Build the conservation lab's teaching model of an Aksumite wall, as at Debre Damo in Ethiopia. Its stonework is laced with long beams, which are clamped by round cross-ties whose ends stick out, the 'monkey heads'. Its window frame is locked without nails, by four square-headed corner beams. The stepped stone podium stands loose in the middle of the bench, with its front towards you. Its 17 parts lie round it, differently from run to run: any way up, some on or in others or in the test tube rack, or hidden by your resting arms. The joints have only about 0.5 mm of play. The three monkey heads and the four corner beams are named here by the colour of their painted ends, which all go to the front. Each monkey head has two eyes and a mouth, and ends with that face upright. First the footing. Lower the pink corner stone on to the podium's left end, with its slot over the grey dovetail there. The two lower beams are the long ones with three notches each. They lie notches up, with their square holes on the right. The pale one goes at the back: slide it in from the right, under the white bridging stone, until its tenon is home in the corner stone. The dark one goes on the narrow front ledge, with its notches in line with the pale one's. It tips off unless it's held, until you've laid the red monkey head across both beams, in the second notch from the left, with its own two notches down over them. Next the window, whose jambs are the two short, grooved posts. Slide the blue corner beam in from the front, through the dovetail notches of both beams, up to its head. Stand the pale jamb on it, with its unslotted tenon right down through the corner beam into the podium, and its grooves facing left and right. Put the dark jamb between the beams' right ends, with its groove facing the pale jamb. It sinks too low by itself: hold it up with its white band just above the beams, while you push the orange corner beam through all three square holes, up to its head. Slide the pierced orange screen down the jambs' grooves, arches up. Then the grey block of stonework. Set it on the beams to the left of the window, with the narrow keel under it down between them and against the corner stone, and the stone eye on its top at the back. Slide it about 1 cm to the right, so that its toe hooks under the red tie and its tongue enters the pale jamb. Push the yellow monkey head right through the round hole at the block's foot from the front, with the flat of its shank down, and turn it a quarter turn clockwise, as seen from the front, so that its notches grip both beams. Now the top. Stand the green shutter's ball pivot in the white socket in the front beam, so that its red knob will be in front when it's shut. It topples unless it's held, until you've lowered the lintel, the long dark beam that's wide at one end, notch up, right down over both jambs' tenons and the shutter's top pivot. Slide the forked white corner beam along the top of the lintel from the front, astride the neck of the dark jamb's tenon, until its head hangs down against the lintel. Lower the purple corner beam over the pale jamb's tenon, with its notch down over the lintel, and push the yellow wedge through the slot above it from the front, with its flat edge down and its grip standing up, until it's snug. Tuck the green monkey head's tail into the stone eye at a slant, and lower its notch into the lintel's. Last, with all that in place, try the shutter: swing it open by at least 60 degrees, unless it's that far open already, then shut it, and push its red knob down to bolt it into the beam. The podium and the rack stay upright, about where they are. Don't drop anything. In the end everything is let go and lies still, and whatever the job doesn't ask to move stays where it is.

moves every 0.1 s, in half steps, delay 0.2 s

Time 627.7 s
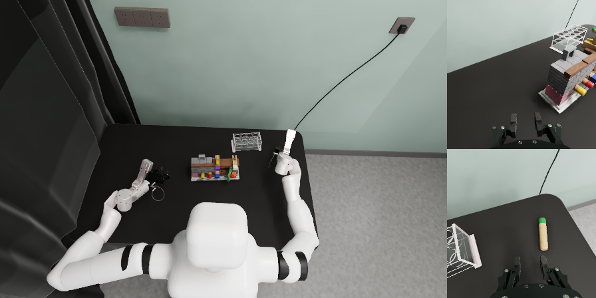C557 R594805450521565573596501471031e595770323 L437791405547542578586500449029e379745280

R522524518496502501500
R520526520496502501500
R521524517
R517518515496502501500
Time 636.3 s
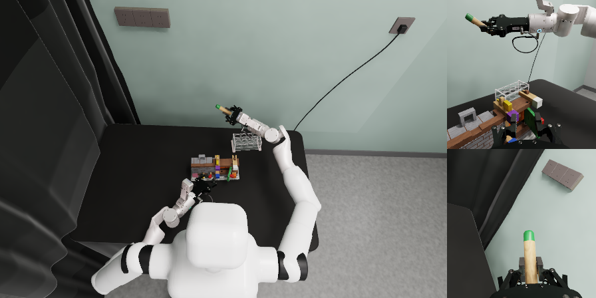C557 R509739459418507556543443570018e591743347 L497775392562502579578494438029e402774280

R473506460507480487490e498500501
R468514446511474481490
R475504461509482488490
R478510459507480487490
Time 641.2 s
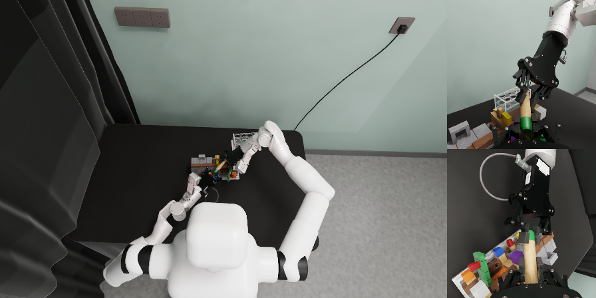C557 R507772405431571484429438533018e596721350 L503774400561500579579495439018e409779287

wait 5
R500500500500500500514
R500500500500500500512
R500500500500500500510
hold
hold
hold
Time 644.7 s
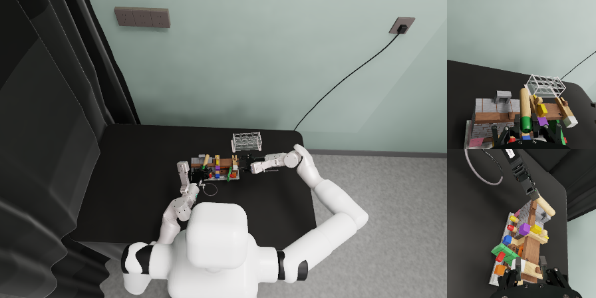C557 R529774406415549518483442580029e622722326 L486777405524532592591459491018e431786281

R532520492484532512500 L494526505476476489490
R531522491484532512500 L495526507476478489490e545504531
R532522492484532512500 L493524508476478489490e532502541
R531522491484532512500 L496510508488488494490
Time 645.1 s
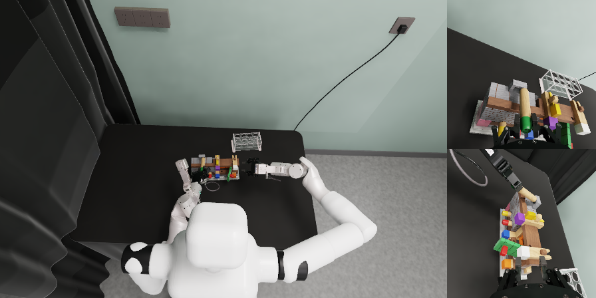C557 R536777405417544534509450586029e627723316 L484783405511548587587453515018e444788282

R529522492486532514500 L504500505
R529522492486532514500 Le477500516
R531522491484532512500 Le471500518
R531522491484532512500
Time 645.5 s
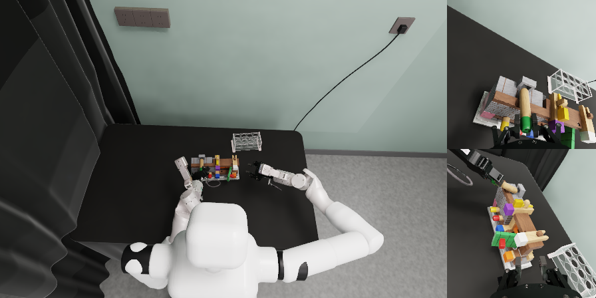C557 R541780405421540547531460586029e630724309 L483784405508552585584451522018e447788286

R531522491484532512500
R531522491484532512500
R531522491484532512500 Le477500513
R528522491486532514500 Le474500515
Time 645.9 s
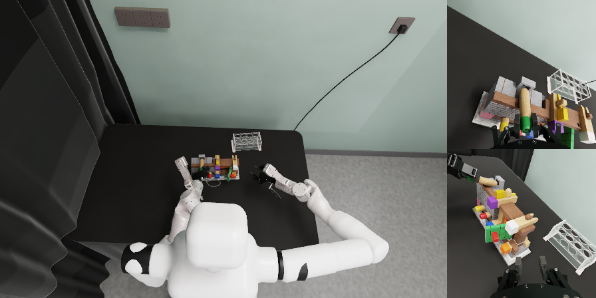C557 R549784404432539562557474578029e632723302 L483784406508552585585451522018e443788288

R528522491486530514500
R525520490486528511500
R522518493489524509500
R517514492491518507500
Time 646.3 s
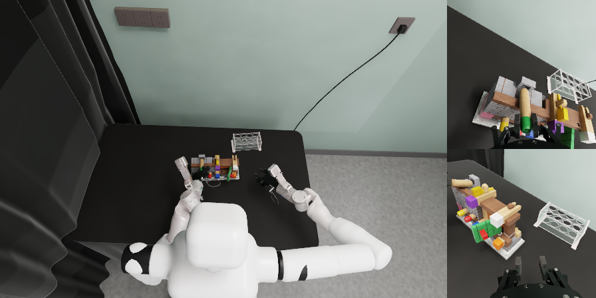C557 R554787404442539572573486566029e632723298 L483784406508552585585451522018e441788289

R509510495494510505500
R508508497495510504500
R510508497494512505500 Le488500507
R512510496494512505500 Le488500507
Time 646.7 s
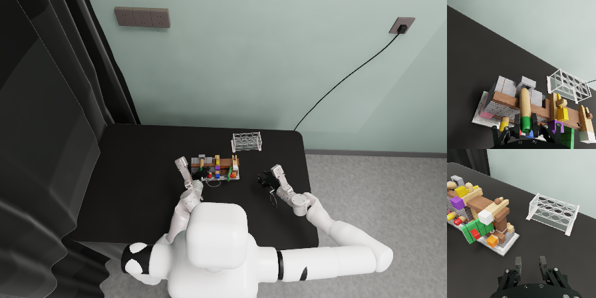C557 R558789403450541577582494557029e633722296 L483784406508552585585451522018e441788290

R513510497494514505500
R511510494494512505500
R503506495497506502500
hold
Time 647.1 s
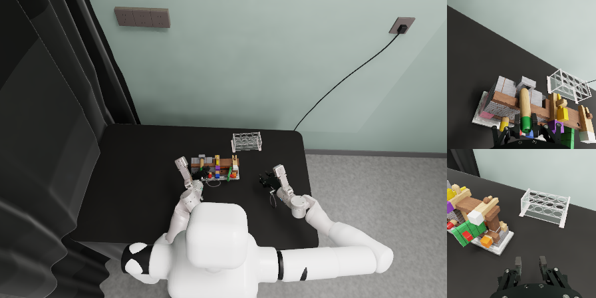C557 R560791403456542579587499549029e633722296 L483784406508552585585451522018e440788290

hold
hold
L500500500501496489490
L500500500503492478490
L499504498500490474490
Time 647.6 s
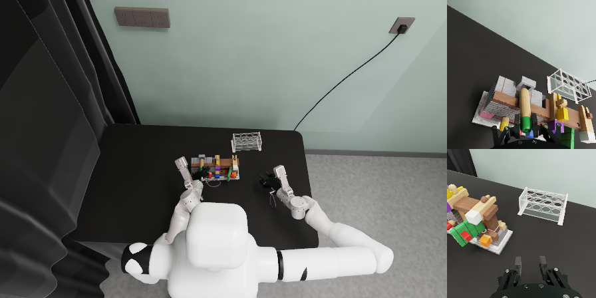C557 R561791402457542579588499548029e633722296 L483784406508552585584450522018e440788290

L499502498500492474490
L499502498500496484490e490500490
L498502497e486500498
hold
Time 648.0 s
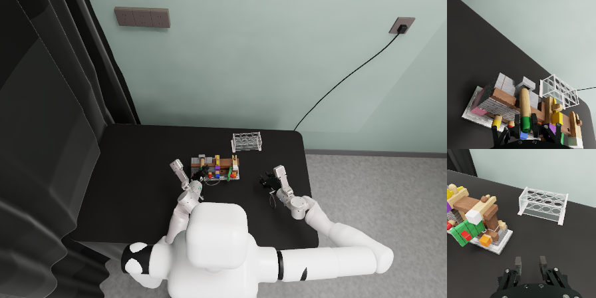C557 R561791402457542579588500548029e633722296 L483784406512549586573437526018e441788287

hold
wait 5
L500502500506500501509
L500504500510500500500
L499512498508500501500
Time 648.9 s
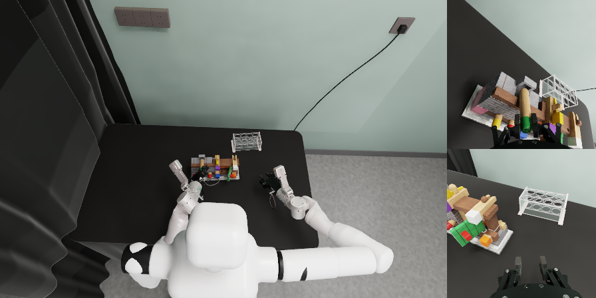C557 R561791402457542579588500548029e633722296 L483783406512547587572435525018e438788286

L499512498510500503500e471496492
L500512500508500501500e470496498
L500510503507500502500
L500508503507500502500
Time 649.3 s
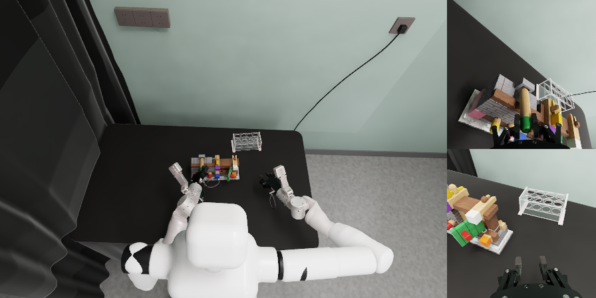C557 R561791402457542579588500548029e633722296 L483785406512542590572434521018e435787285

L500508503508500501500
L500510503507500502500
L499510506506500501500
L499506506506500501500
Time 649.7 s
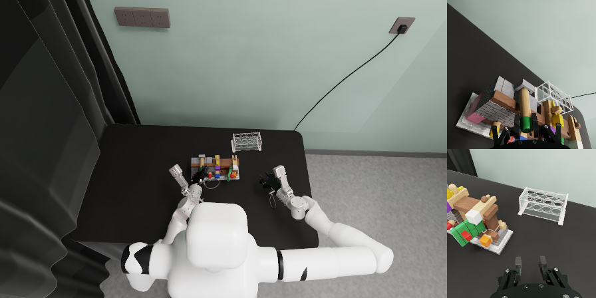C557 R561791402457542579588500548029e633722296 L483785407511537592573434518018e432787284

L499506506507500502500
L500504503
L500504500
hold
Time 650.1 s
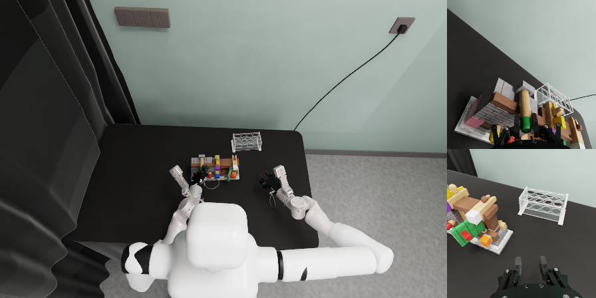C557 R561791402457542579588500548029e633722296 L483786408511534593573433515018e432787284

hold
L498504501
L498504501
L498504504503500500500
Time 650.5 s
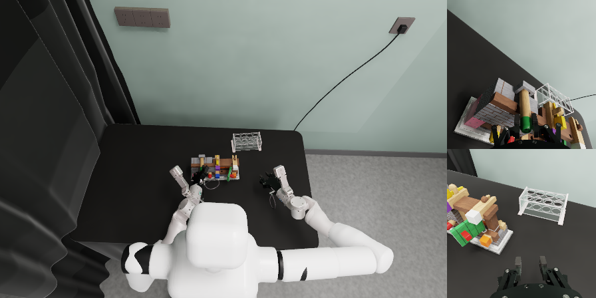C557 R561791402457542579588500548029e633722296 L483787408511533594573433515018e431787283

L498504507
L498504507504500502500
L498502507
L498504504507500499500
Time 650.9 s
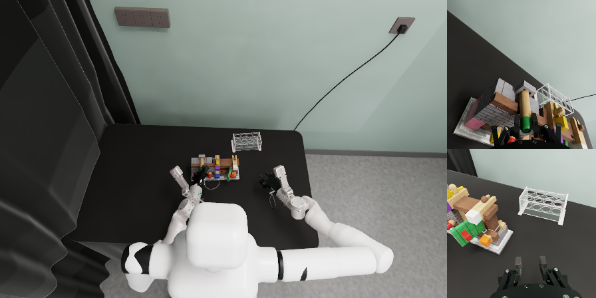C557 R561791402457542579588500548029e633722296 L483787409511532594573433514018e431787283

L500504503510500500500
L500510500510500503500
L500510500510500503500
L500510497511500501500
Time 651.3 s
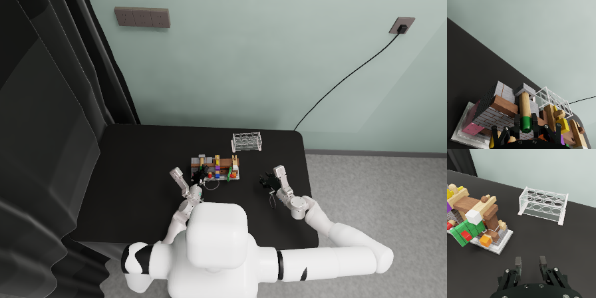C557 R561791402457542579588500548029e633722296 L483788410511527596573433510018e430786283

L500510497513500500500
L500508497507500502500
L499506498
hold
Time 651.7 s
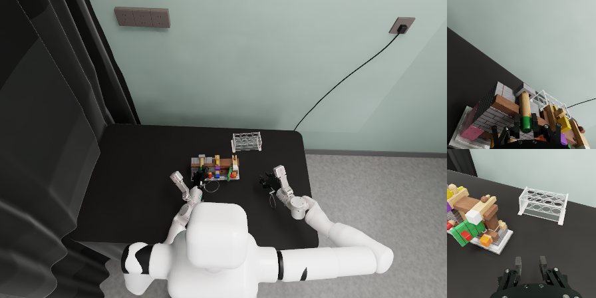C557 R561791402457542579588500548029e633722296 L483789410511519598574433505018e429786281

hold
L500500500500500500514
L500500500500500500511
L500500500500500500507
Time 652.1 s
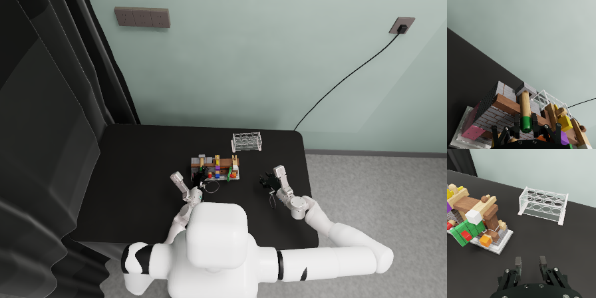C557 R561791402457542579588500548029e633722296 L483789410511519598574433505021e429786281

hold
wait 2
L500498487
L498496478
L499496476
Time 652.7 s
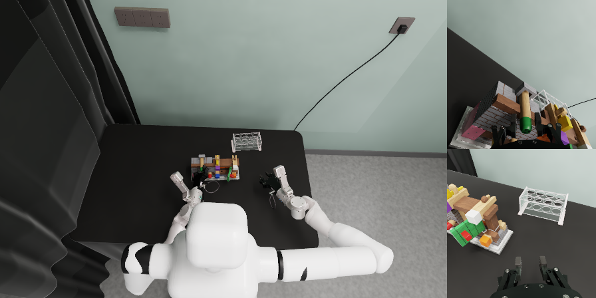C557 R561791402457542579588500548029e633722296 L483789409511519598574433505029e429786281

L499496486
L500496490
L499496488
L499496486
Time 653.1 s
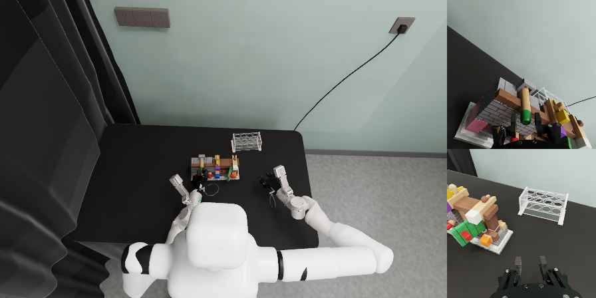C557 R561791402457542579588500548029e633722296 L482789406511519598574433505029e427785277

L498496484
L498494484
L500496490
hold
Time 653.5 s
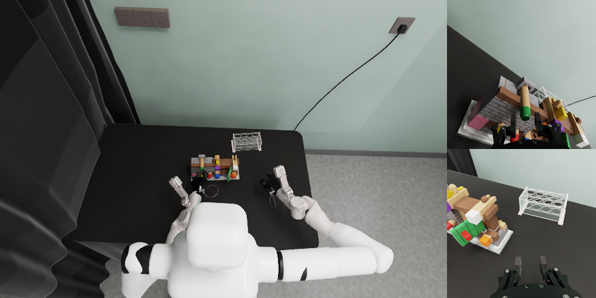C557 R561791402457542579588500548029e633722296 L482788403511519598574433505029e427785276

hold
hold
R489502499491498515500 L484488502512506509500
R476506499481496528500 L470480504522512518500
R475506504479496532500 L457484503523514525500
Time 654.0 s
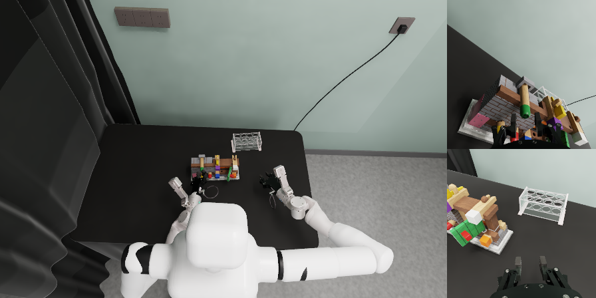C557 R559792401454543578587505549029e633723296 L482787402512516598575434501029e423783275

R477504506481496530500 L458488502521514527500
R478504505479496529500 L456492502519514528500
R475506504478496530500 L454498503518516529500
R475506504481496530500 L452502504516516530500
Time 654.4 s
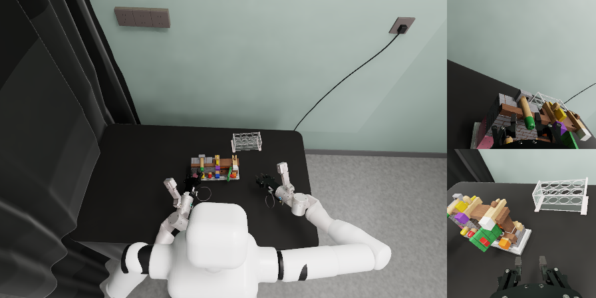C557 R554793401443543570582530549029e632724299 L475783403520504598584448485029e413779275

R474508503479496529500 L451504506513516533500
R476510501478496530500 L451504506508516532500
R474506503479496532500 L448504505506516533500
R476508501478496530500 L445506505500518533500
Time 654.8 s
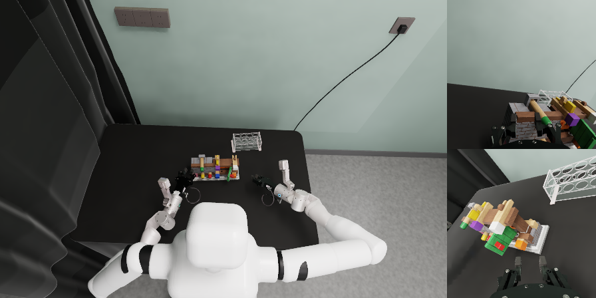C557 R548794401431539562571556544029e631726304 L467783403532499595590469470029e399771277

R474508500478496530500 L444508506496518534500
R476508501478496530500 L441506506492516535500
R474510503478496530500 L440506504488514533500
R474510503479496532500 L438506505482514529500
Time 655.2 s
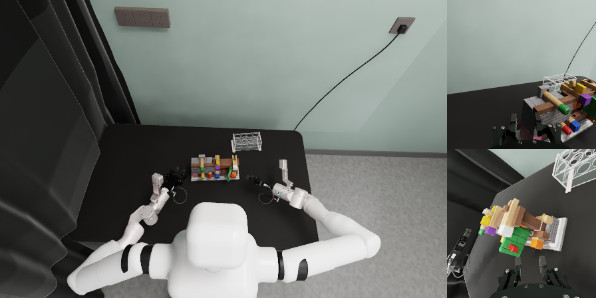C557 R542795400421531553554577535029e629730309 L456784404543509590590490458029e387758280

R473510501479496532500 L435510505477512526500
R478510502481498525500 L441518506478508520500
R483506501485498520500e487528510 L451524506480504516500
R487504503488498517500e489526506 L460524504483502511500
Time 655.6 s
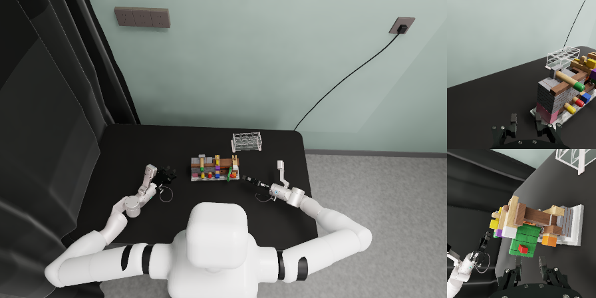C557 R536797400414519547532592521029e625735315 L443787405548532582586500450029e376740284

R491502502493498513500 L470514504488502507500
R486504501488498517500 L482506504492500503500
R484504502486498521500 L492500503
R484506502486498518500 L498496504
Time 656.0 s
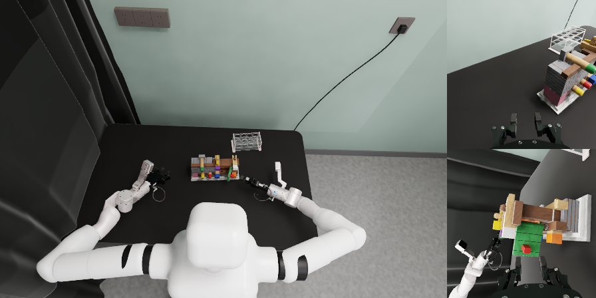C557 R533798400411513544522596515029e623739317 L438791405547542578586500448029e374734286

R492504503493500511500 L498496504
R493502501493498511500 L498496504
R491502502491498515500 L497498502
R487504503490498516500e486532498
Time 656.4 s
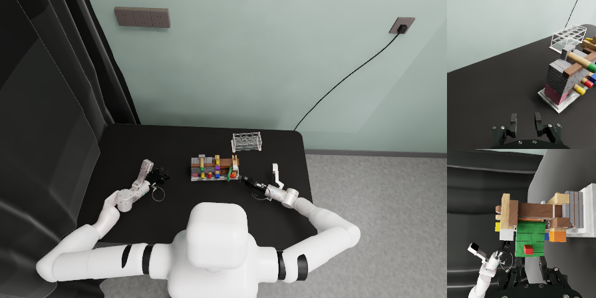C557 R530798400410506542510599507029e620743319 L438791405547542578586500448029e374734286

R486504501488498514500e486534496
R494502502495500509500
hold
R502500503
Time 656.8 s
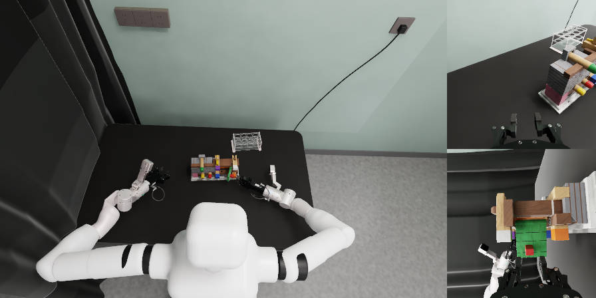C557 R527799400409499540499600500029e618747320 L437791405547542578586499449029e374734286

R502498503
R502498503
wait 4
R489498506
R479498512
R479498512
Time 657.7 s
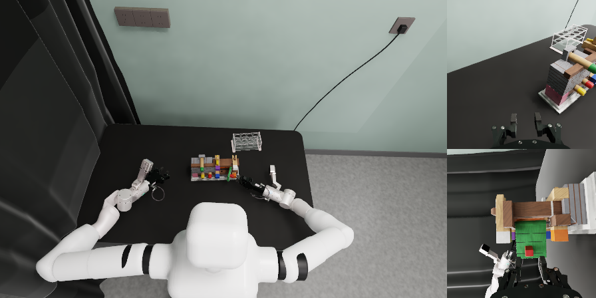C557 R528799400409499541499600500029e617748320 L437791405547542578586500449029e374734286

R483498511
R486498508e495516494
R486496508e494518489
R492500503
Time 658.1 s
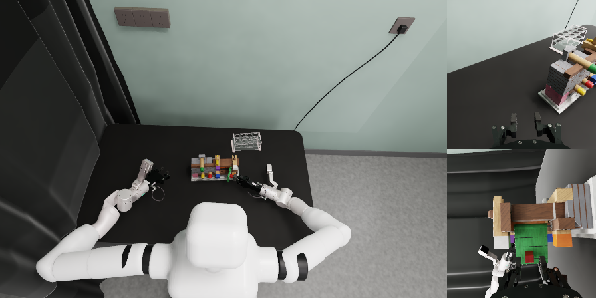C557 R523799402408499540500600501029e616750321 L437791405547542578586500449029e374734286

R491502502
R488502504
R485500507
R492500506499502498471
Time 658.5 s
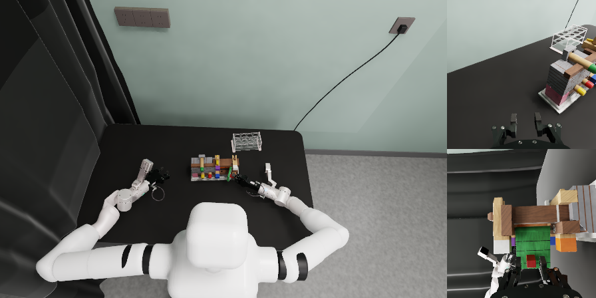C557 R522799403409499540499600501029e615752320 L437791405547542578586500449029e374734286

R498498504500502500471e500508490
R501496502500500500483e500508490
R501498502500500500487
R501500502500500500487
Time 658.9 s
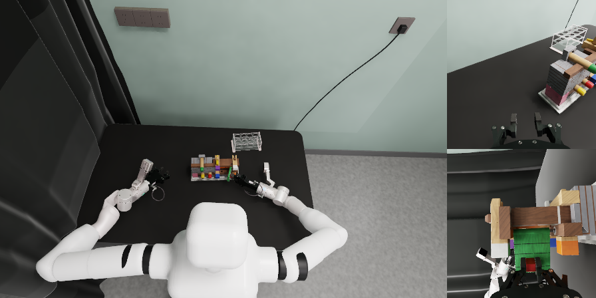C557 R520799404409500541500600500014e614753320 L437791405547542578586500449029e374734286

R501500502500502500487
hold
hold
hold
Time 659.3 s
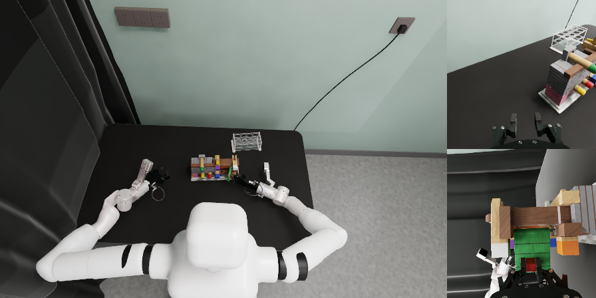C557 R520799404409500541500600500014e614753320 L437791405547542578586500449029e374734286

hold
R487500500500504500509
R472500499500508500500
R463498501501510502500
R460496504500510503500
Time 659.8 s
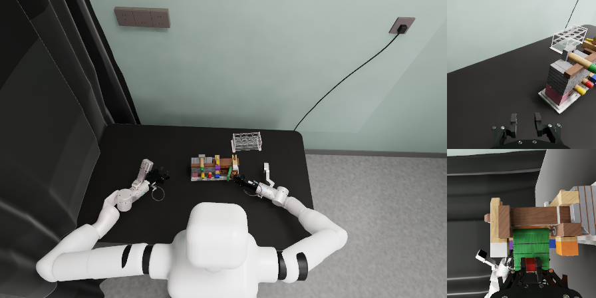C557 R518799404410500544501600500015e614754319 L437791405547542578586500449029e374734286

R461496508500508503500e483532488
R463496511500508503500e480534488
R476494509500506503500
R482496509500504500500
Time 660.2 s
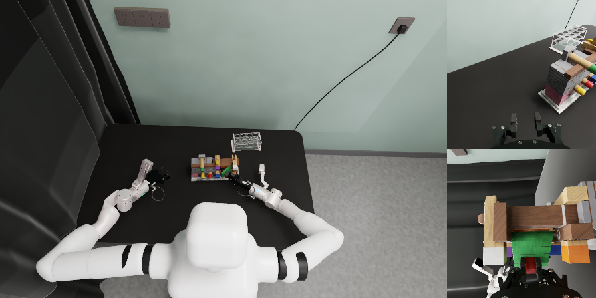C557 R512799406414500551500600500014e612758319 L437791405547542578586499449029e374734286

R481496512500504500500
R481496512500504503500e484522492
R485494510500504503500e484524490
R489498509
